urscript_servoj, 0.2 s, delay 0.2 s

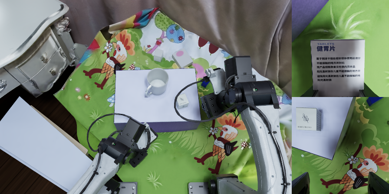R joints 3 73 78 -76 -6 -15, 258 -164 240, 31 11 -94, 33 -94 0, 65. L joints -31 53 30 -49 5 16, 148 87 70, 20 -23 -95, -74 -67 0, 33. Camera -33 51 928, 42 0 -91, -1 -100 -1
servoj([0.0521, 1.2780, 1.3634, -1.3329, -0.0997, -0.2697]) # right
rq_move(85) # right
servoj([-0.5458, 0.9307, 0.5163, -0.8536, 0.0904, 0.2769]) # left
rq_move(170) # left

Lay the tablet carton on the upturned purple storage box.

rq_move(83) # right
servoj([-0.5382, 0.9188, 0.5438, -0.8690, 0.0962, 0.2830]) # left
rq_move(177) # left
